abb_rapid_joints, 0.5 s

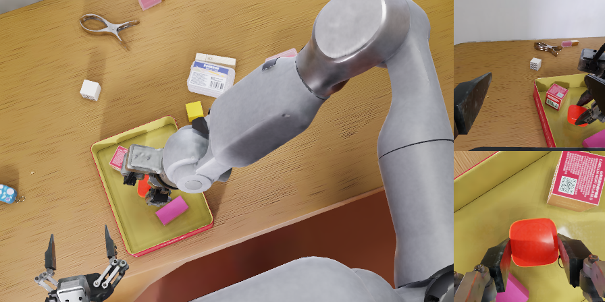R joints -153 -78 77 98 108 -22 23, 369 83 38, 14 31 -94, 91 -42 0, 46. L joints 127 -74 -34 -135 -10 -9 2, 295 208 223, 95 -17 -26, -17 -99 1, 88. Camera 98 20 1299, 22 -8 -97, -34 -94 0
T_ROB_R: MoveAbsJ [-152.6,-78.2,77.3,98.0,107.6,-22.0,22.7], vmax, fine, tool0;
T_ROB_R: g_MoveTo 46.3;
T_ROB_L: MoveAbsJ [126.8,-73.8,-34.2,-134.7,-9.8,-8.9,1.8], vmax, fine, tool0;
T_ROB_L: g_MoveTo 88.2;

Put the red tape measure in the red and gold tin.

T_ROB_R: MoveAbsJ [-154.8,-79.1,77.1,96.3,107.7,-20.8,23.8], vmax, fine, tool0;
T_ROB_R: g_MoveTo 0.2;
